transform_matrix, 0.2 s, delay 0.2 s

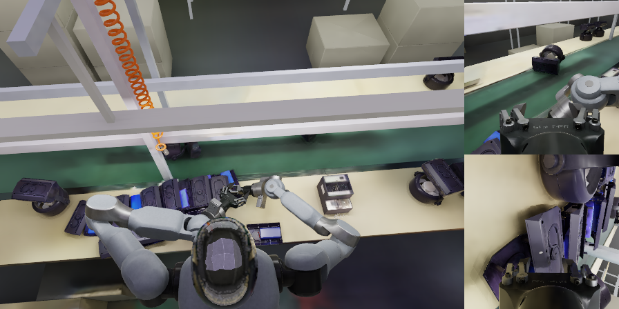R 475 -4 47, 26 80 -54, -2 56 83, 56. L 394 -80 268, 69 -60 -40, -65 -76 0, 75. Camera -105 -18 1390, 51 -2 -86, -7 -100 -2
right matrix: -0.966 -0.020 0.258 0.475 0.202 0.564 0.800 -0.004 -0.162 0.825 -0.541 0.047; gripper: 0.056
left matrix: 0.301 -0.653 0.695 0.394 -0.263 -0.757 -0.598 -0.080 0.916 -0.002 -0.400 0.268; gripper: 0.075

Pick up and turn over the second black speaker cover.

right matrix: -0.966 0.004 0.259 0.479 0.229 0.481 0.846 0.017 -0.122 0.877 -0.465 0.050
left matrix: 0.302 -0.652 0.695 0.394 -0.262 -0.758 -0.598 -0.080 0.916 -0.001 -0.400 0.268; gripper: 0.076
